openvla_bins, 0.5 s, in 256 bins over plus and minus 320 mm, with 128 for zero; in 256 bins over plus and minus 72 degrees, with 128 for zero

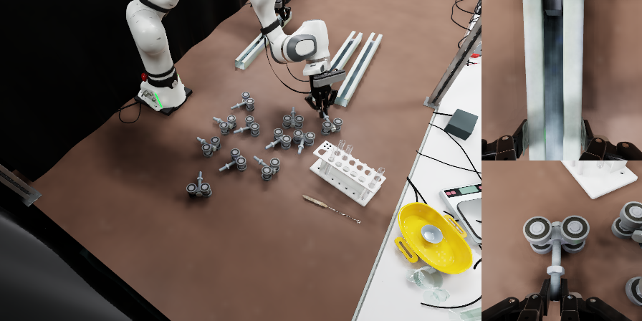R 333 -186 1145, 21 91 36, -96 27 -11, 12. L 202 -754 1564, 8 58 81, -85 -39 36, 57. Camera 870, -7 -58 -81

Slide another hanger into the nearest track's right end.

127 114 102 128 128 128 0 128 128 128 128 128 128 95
